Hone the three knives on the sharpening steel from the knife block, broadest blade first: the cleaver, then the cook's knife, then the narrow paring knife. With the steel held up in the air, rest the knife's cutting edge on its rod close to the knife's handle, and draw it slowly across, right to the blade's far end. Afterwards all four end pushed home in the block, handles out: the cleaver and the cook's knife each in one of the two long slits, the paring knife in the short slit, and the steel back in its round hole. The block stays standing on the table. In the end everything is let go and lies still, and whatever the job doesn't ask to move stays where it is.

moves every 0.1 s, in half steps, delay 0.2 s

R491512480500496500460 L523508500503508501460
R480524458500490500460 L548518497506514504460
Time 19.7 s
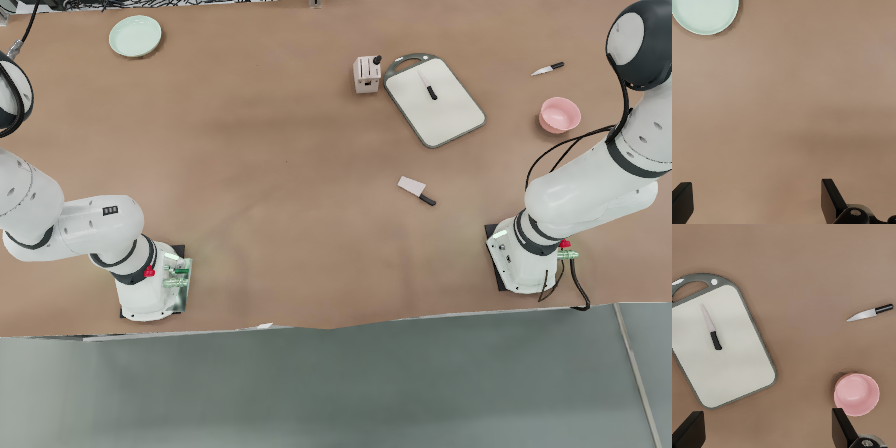C571 R621661476504600495599497510089e628608363 L368649457505600502599495513089e367606340

R468538437500486500460 L575526496508522505460
R464542419500482500468 L591532492509526507460
R464544407500480500478 L593534487512530510470
R477530425502484499487 L560524484510522509479
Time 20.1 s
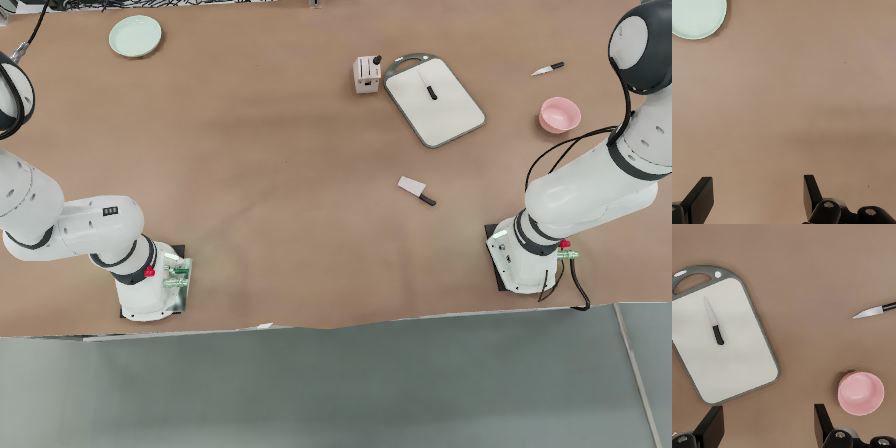C571 R617666471504600493599497514058e627607359 L377652458505600504600495506056e368606339

R481530424502484499500 L556524484510522511489
R481534424502484499500 L556524484510524511500
R476542417501482497500 L568528488512528510500
R481534432503484497500 L555522488512522509500
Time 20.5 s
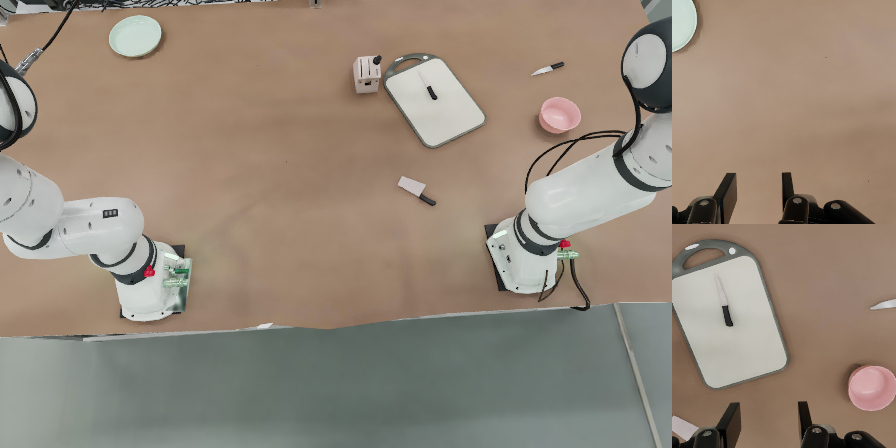C571 R612671461504600492598498521045e628605350 L389656457503600507600498495035e370605336

R480536428503484497500 L559524487512524510500
R479538427504482499500 L562526488512524510500
R477542419504480499500 L572530488513528512500
R484534433504484499500 L555522488510522509500
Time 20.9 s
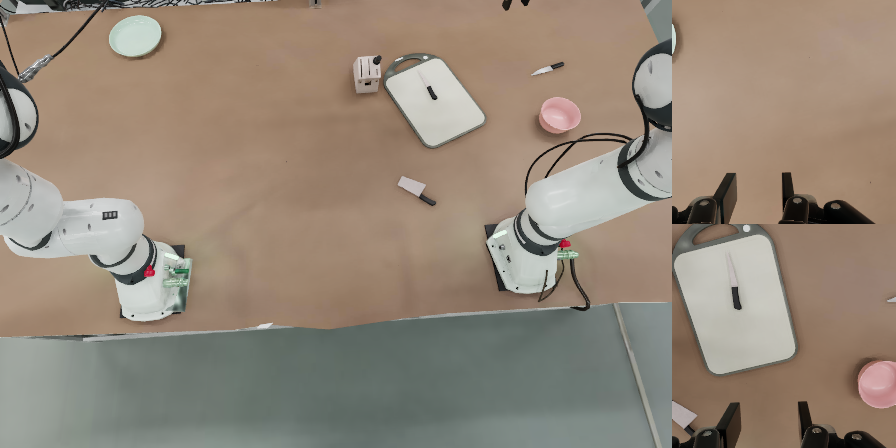C571 R607677452505600491596498528045e629604342 L400660457501599511599501484035e372605333

R483534432504484499500 L560524489510524509500
R480536428504482499500 L561524492512524510500
R475544422502480499500 L570528493514528510500
R481534437502484499500 L557522492512522509500
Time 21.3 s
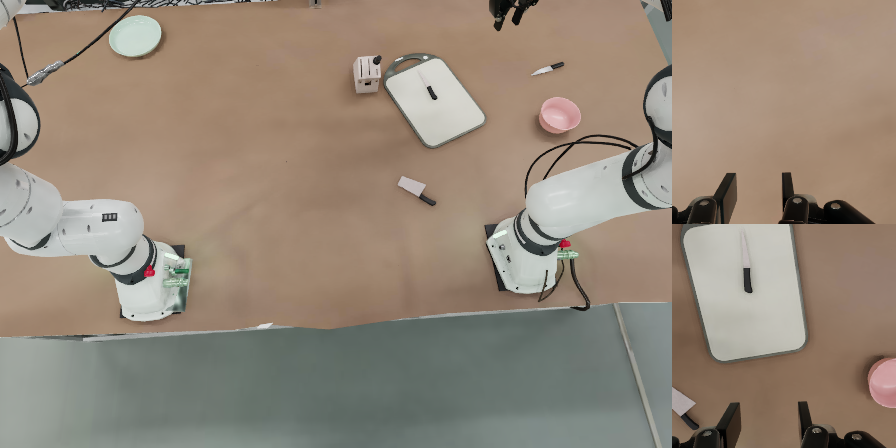C571 R603683443506599491594497535045e630603335 L410664456499599514596505473035e374605332

R478536435503484501500 L560524491512524509500
R477538432503484501500 L562524494512524510500
R472544425503482501500 L573528495512528510500
R477534436503486503500 L558522496512522509500
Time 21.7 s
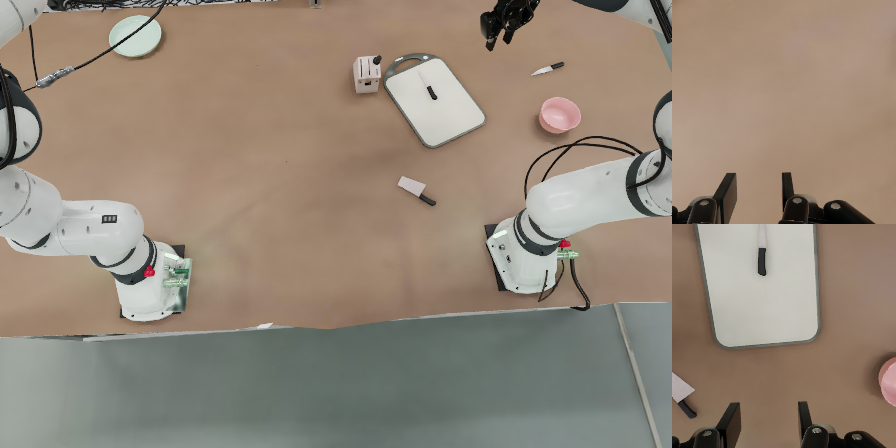C571 R599689434508599491591497542045e631603329 L421668455498598519592509463035e375605331

R474536435503484503500 L563526498511524507500
R473538431503484503500 L567528503512526509500
R468544424501482504500 L578534503512528509500
R475536437501486504500 L565528504509522507500
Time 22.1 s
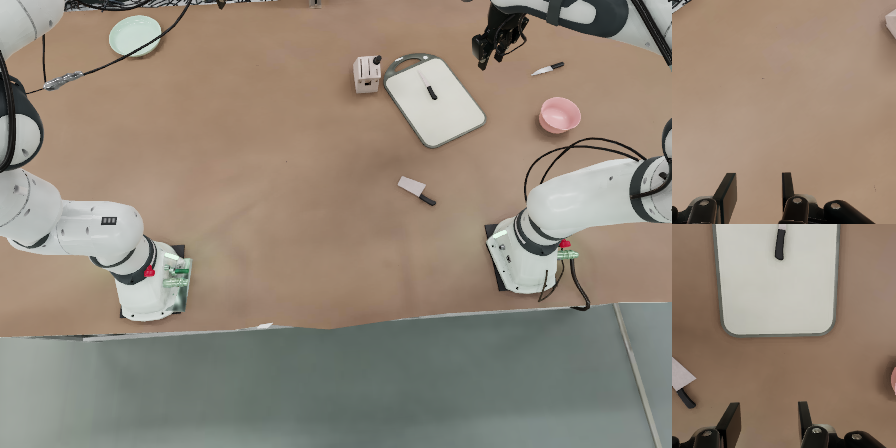C571 R595695425510599491587496549045e632604323 L431671454497597523587514453035e377605332

R475538437501486504500 L570530504509524507500
R474540435501484504500 L572530505509524507500
R469546428501482504500 L583532506512528509500
R474536441501486504500 L568526505508522505500
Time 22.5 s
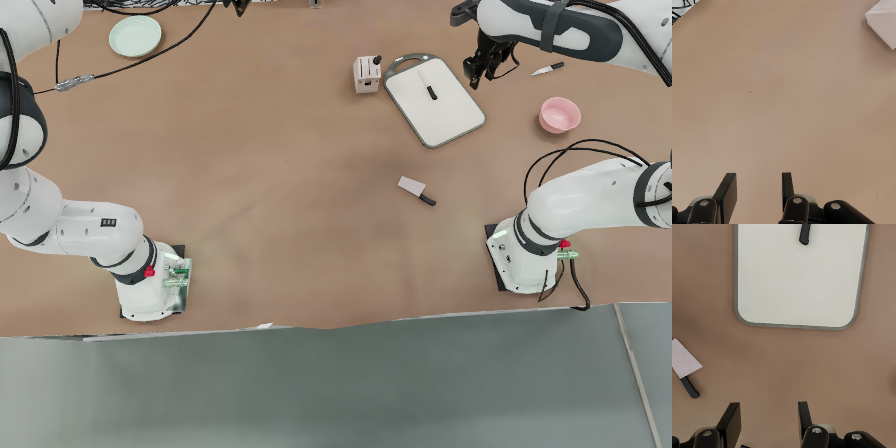C571 R590701416510599491583496555045e634605318 L442676453497596527581519444035e378606334

R475540439501486504500 L572528505508522505500
R473542438502486506500 L575528507510524505500
R470550430501482504500 L586530509511526507500
R477538442501486504500 L571524508510522505500
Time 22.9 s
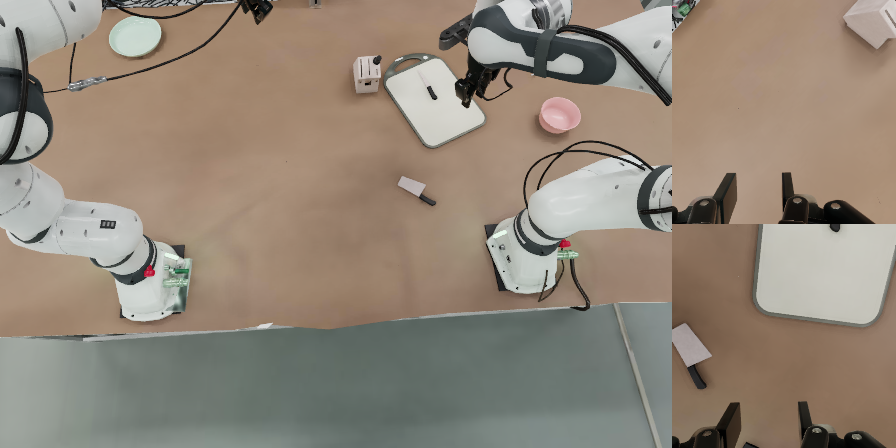C571 R586708407511599491579497561045e635606315 L452680453497595531573523436035e380607337

R477540442501486504500 L576526508508522505500
R474544441501486504500 L581524511510522505500
R470552434501484504500 L591528511510524505500
R478540446501486504500 L578522510510518503500
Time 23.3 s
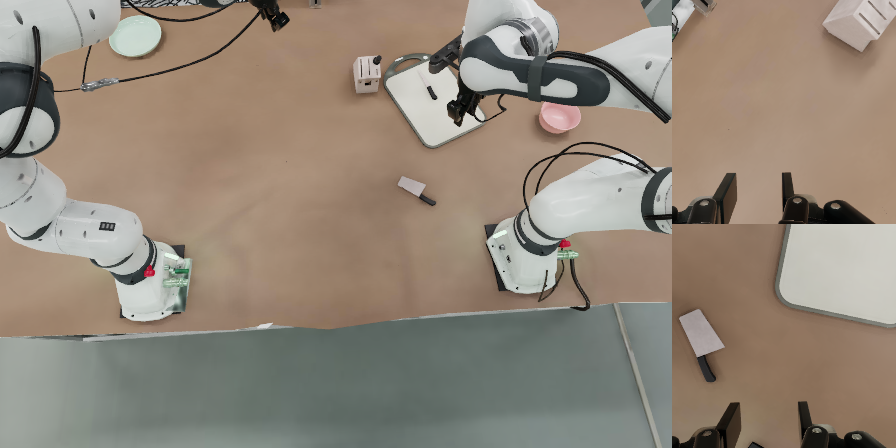C571 R582715399512599491575497566045e637606313 L462685452497593535564529429035e382608341

R478544446501486504500 L581524511508518504500
R477546444501486504500 L586526513510520503500
R471556438501484504500 L595530514510524503500
R478544451501486504500 L579524512509518501500
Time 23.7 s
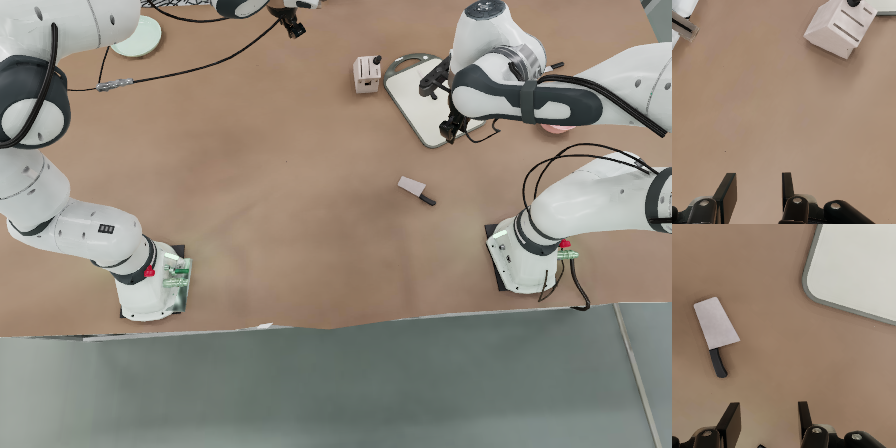C571 R578722391512599491570498572045e638607312 L472689452498592539555534423035e385611346

R478550451501486502500 L583526510507518502500
R478554451499486503500 L586528513510520503500
R474566446499484503500 L597530514512522504500
R478554457497488503500 L581524511509518501500
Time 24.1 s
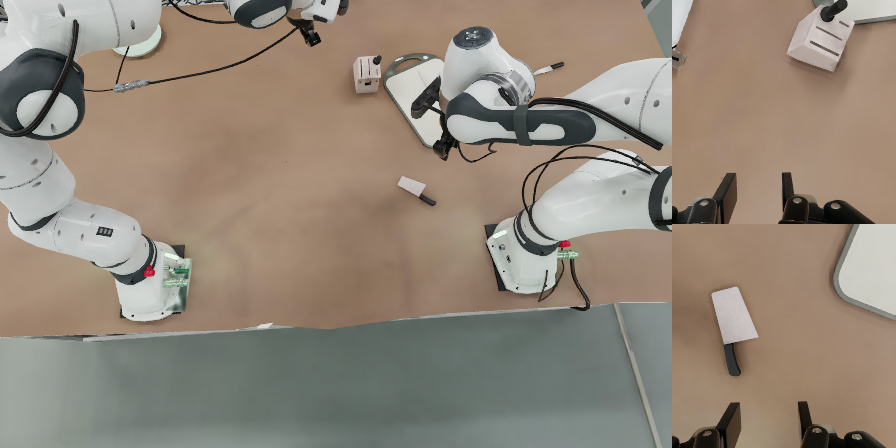C571 R574729383513599492564498577045e638607312 L483694452501591542545538419035e389614352

R479562461496488501500 L585528511507518502500
R478568463496488501500 L587530515509520501500
R475578460496486501500 L594532519510524505500
R481564466496488501500 L578526516508520504500
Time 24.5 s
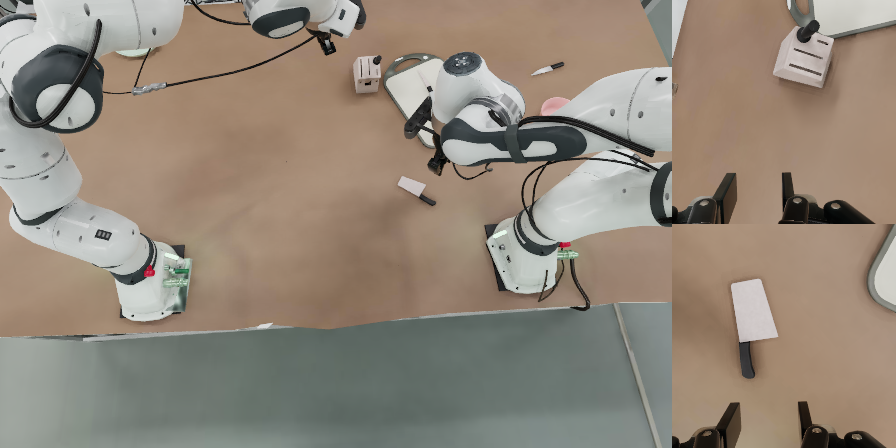C571 R572738377513599493558498581045e636606315 L494698452503589546535542416035e393618357

R486558473496490501500 L581532517508522504500
R487552481496490501500 L582534521510524505500
R487554483496490501500 L590536524513528506500
R489542487496492501500 L575530519510522505500
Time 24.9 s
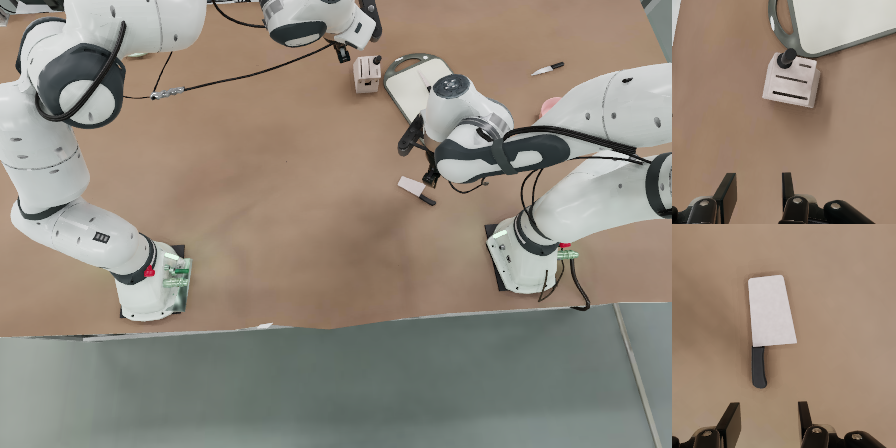C571 R570747372514599493553498585045e631604321 L504704452506588548526545415035e398623361

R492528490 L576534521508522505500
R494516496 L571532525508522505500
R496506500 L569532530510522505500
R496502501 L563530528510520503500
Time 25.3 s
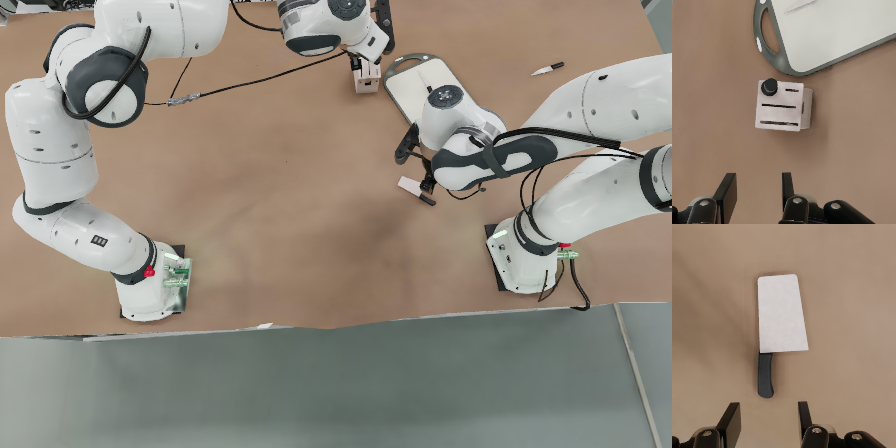C571 R569752371514599492551499586045e628604325 L514710453508586550515549414035e404629365

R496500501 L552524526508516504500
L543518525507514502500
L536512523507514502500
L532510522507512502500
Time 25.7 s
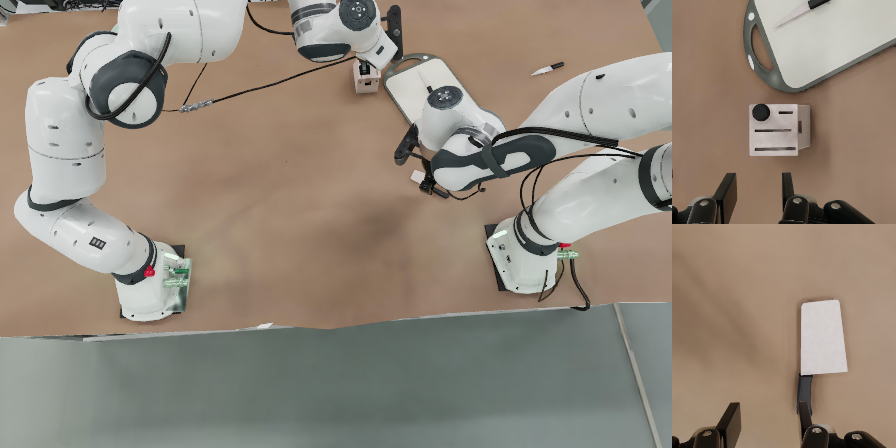C571 R569752371514599492550500586045e627604325 L521715455511585551508551414035e408635368

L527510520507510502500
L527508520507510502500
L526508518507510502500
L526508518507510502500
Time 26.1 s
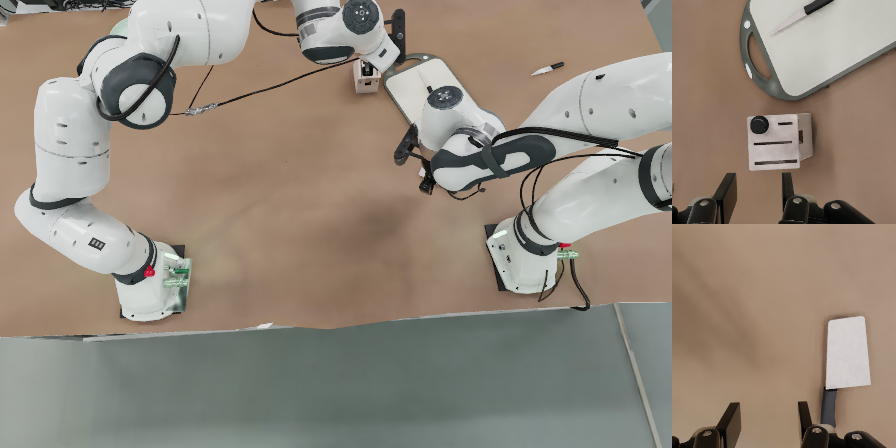C571 R568752371514599492550500587045e627604325 L523717456512585552504552415035e410638369

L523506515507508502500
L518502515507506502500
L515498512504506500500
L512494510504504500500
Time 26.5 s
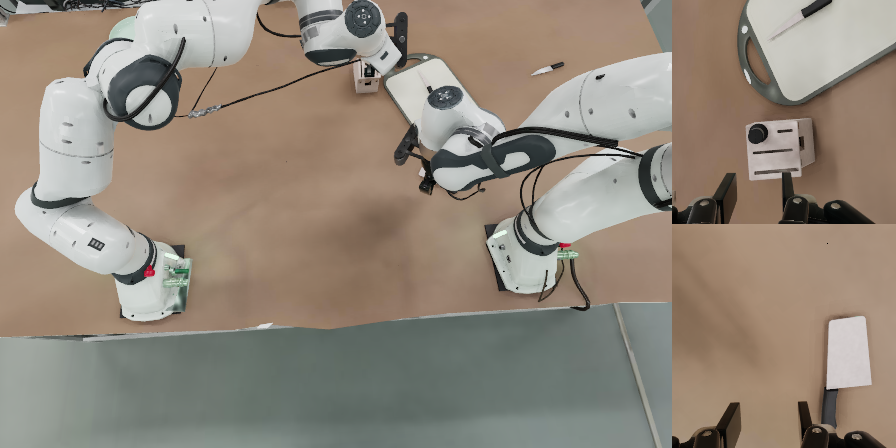C571 R568752371514599492550500586045e627604325 L525719457513584552502553415035e411640370

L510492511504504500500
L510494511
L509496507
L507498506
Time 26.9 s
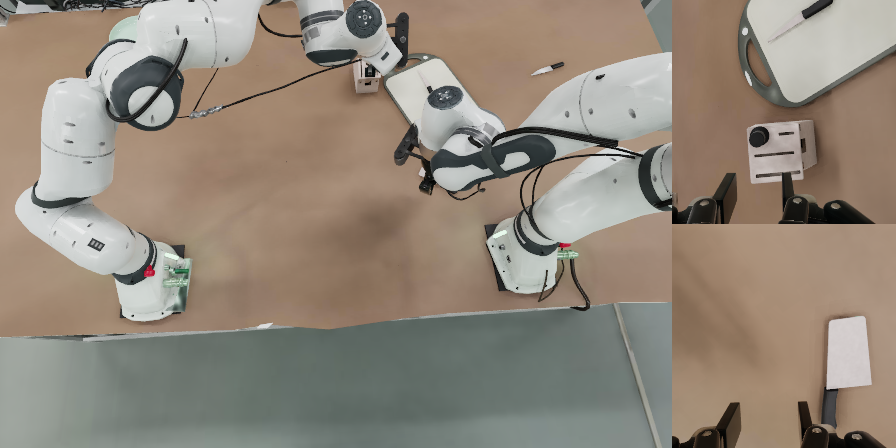C571 R568752371514599492550500586045e627604325 L526718458513584553501553415035e412641370

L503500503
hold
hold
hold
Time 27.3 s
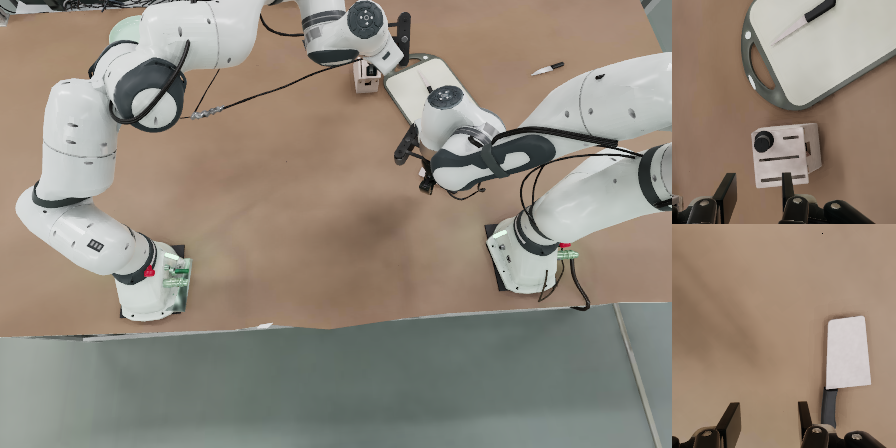C571 R568752371514599492550500586045e627604325 L527718458514583554500554416035e413641370

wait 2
R513502506501500502521 L508508505500498500530
R528502513501502502521 L519516512502494499530
R551508524499502503518 L530534525501490497527
R571514531500504504509 L536550534503486497518
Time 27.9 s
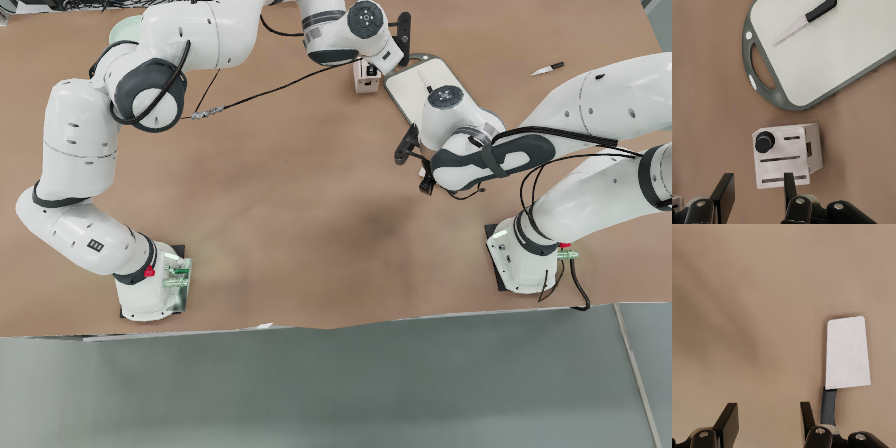C571 R569752371513599492550500586057e627604325 L527718459514583554500555416048e414643370

R579526535500504506500 L530564540503484497509
R580534532500504506500 L521570546501482497500
R559526521 L511550534501484497500
R543534514500502504500 L504540533499486498500
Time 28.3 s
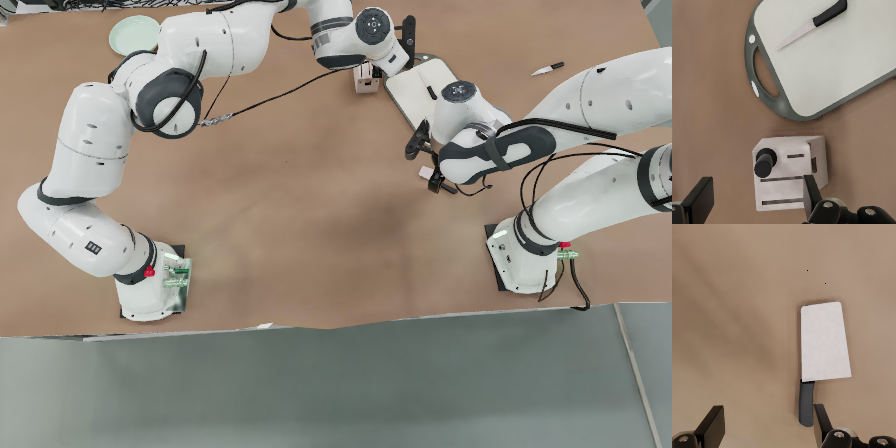C571 R578756376511599490552503585066e627604327 L532726463513582556503556417066e418650371

R529540509 L498530530500488500500
R522546507 L495524527500490500500
R518548504499502503500 L493522522500492500500
R514544503 L494520517501494502500
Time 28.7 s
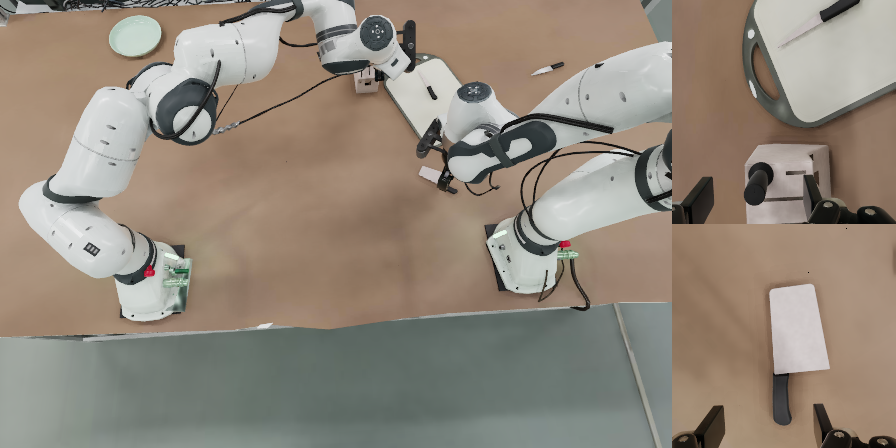C571 R583760378509599491553503585066e626604330 L533732468513582556506556417066e421658373

R510538503 L494516513501494502500
R507532502 L497512510
R507526502 L496510508
R505524502 L496506506
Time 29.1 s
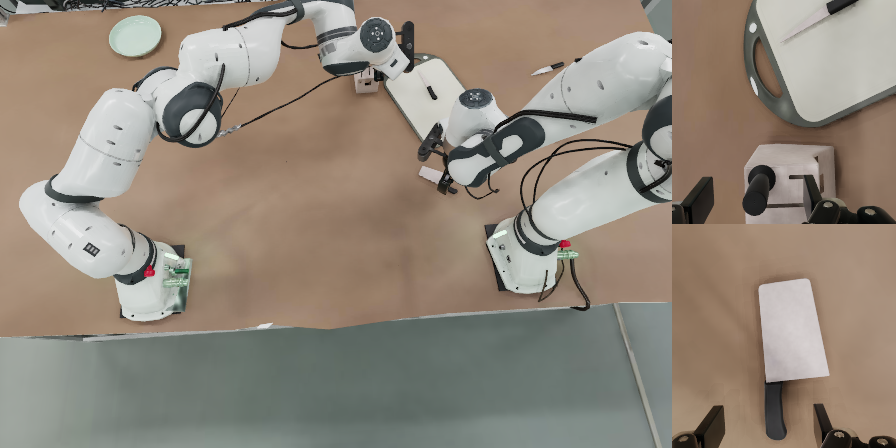C571 R584766378508599490554504584066e622604337 L532735470512581557506556418066e422661373

R506522504 L495504504
R506522504 L494500502
R504516505 L494500502
R504512505 L492500503
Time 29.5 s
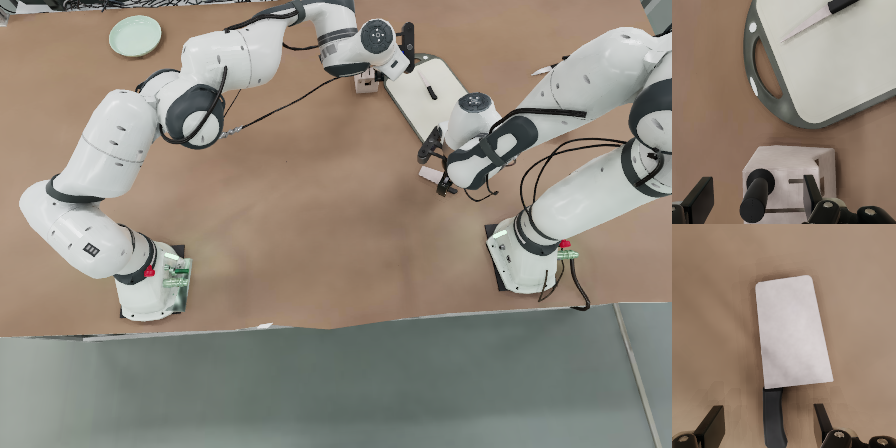C571 R585769378507599490554504584066e619604341 L533736470512581557507557418066e423663373

R502506506 L494500500
R502502506 L496502500
R502500506
R502500506
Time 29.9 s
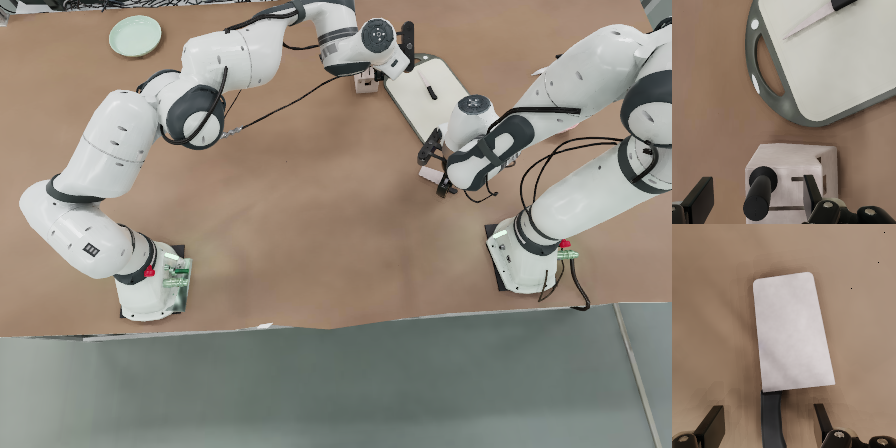C571 R585771378508599490554505584066e618605343 L532736471511581557507557418066e423663373

R502500506
hold
hold
hold
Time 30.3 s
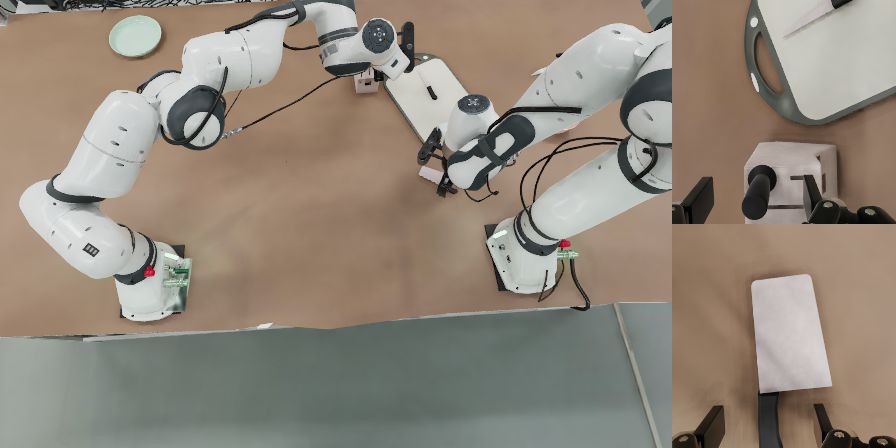C571 R585770379508599490553504585066e618605344 L532736471510581557507557418066e423663373

hold
hold
hold
R499500498500500500460 L499500498499500498460
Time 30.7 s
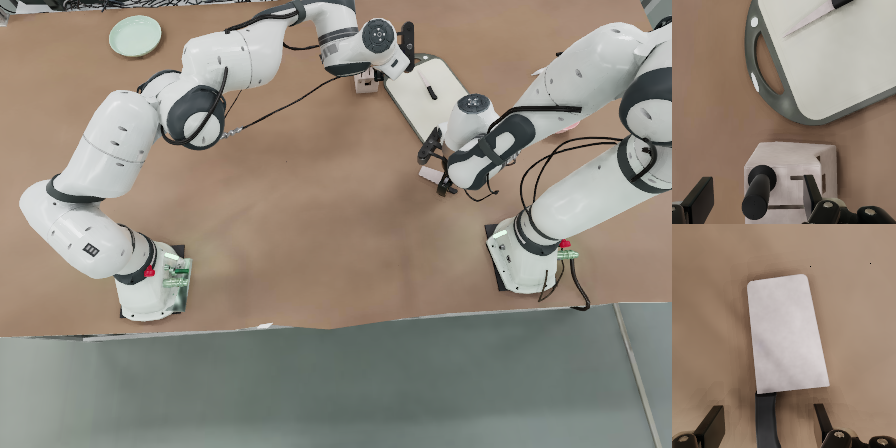C571 R585771379508599490553504585066e618605344 L532736471510581557507557418066e423663373

R499500498500500500460 L499500498499500498460
R499500498500500500460 L499500498499500498460
R499500498500500500460 L499500498500500500460
R499500498500500500460 L499500498500502500460
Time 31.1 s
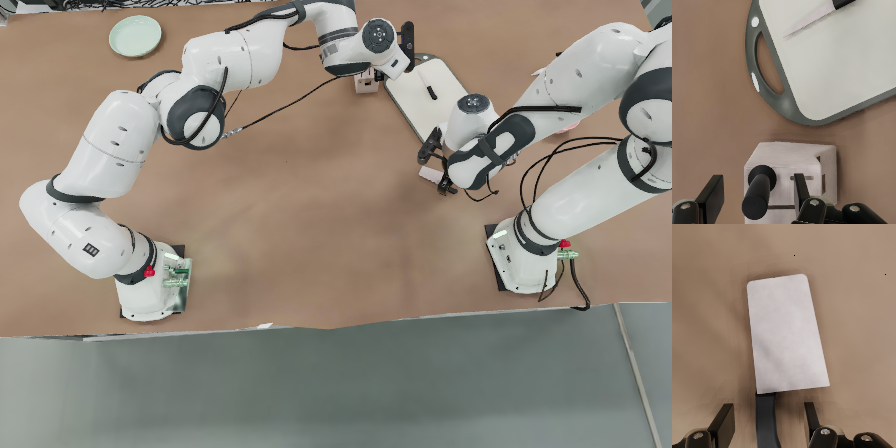C571 R585771379508599490553504584044e618605344 L532736471510581557508556418043e423663373

R499500498500500500466 L499500498500502500467
R499500498500500500475 L499500498500502500477
R499500498500500500484 L499500498500502500485
R499500498500500500484 L499500498500502500485
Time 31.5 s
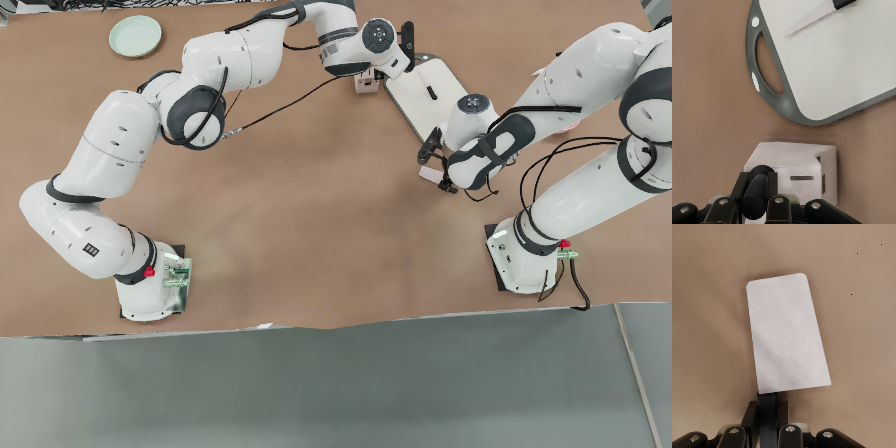C571 R585771379508599490553504584017e618605344 L532736471510581557508556418016e423663373

R499500498500500500484 L499500498500502500485
hold
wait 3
R500492500 L499496496
R500486500 L498494494
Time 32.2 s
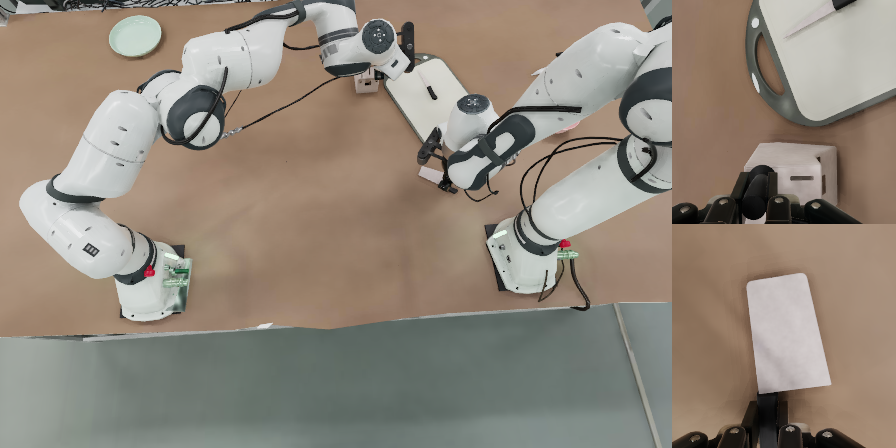C571 R585771379508599490553504584017e618605344 L532736471510581557508557418016e423663373

R500480500 L500490494
R500474500 L500488494
R502468499 L500486494
R503464501 L500486494
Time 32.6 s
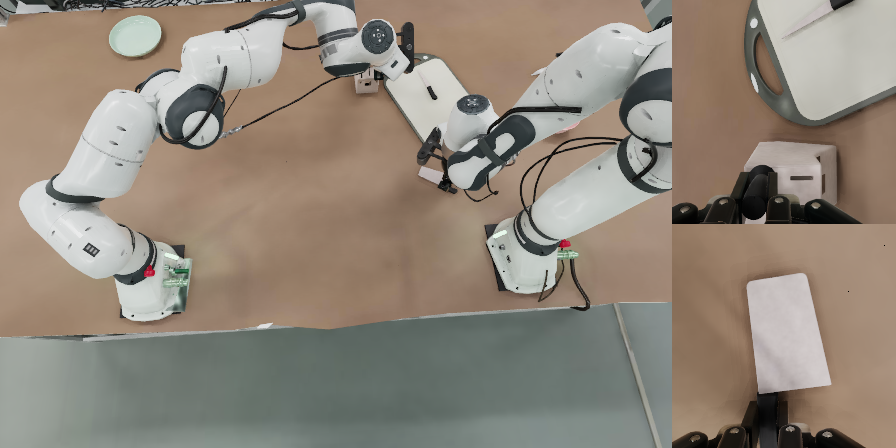C571 R585770378508599490553504585017e618605343 L532736470511581557507557418016e423662373

R503468501 L500486494
R503474501 L499488496
R504480499 L499490498
R505484496 L497492499
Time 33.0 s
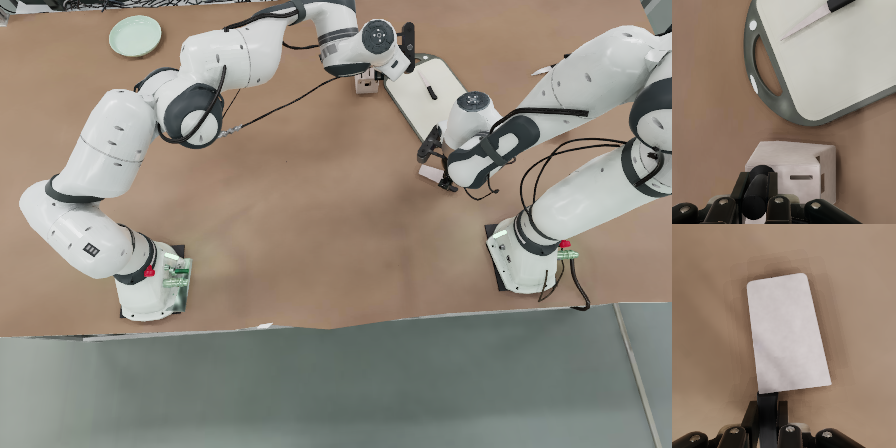C571 R584767379509599491553503585017e620604340 L532735469511581557506557418016e423661373

R505486496 L498492501
R506488498 L498494501
R504492499 L498494501
R504496499
